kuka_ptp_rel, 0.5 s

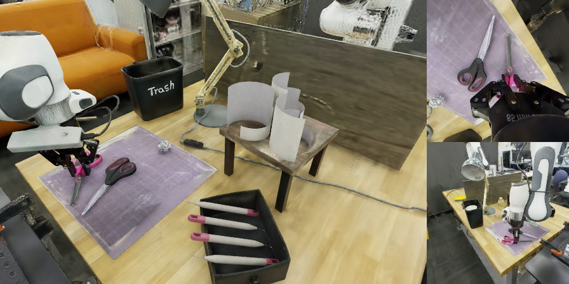R joints 29 32 0 -150 -4 182 -14, 339 205 18, -1 0 -100, -73 69 1, 30. Camera 190 -381 486, 61 51 -61, 64 -77 -1

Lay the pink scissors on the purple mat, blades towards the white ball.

PTP_REL {A1 -7.72, A2 -6.03, A3 4.28, A4 0.43, A5 -12.34, A6 -6.74, A7 -20.79}
GRIP(0.0)
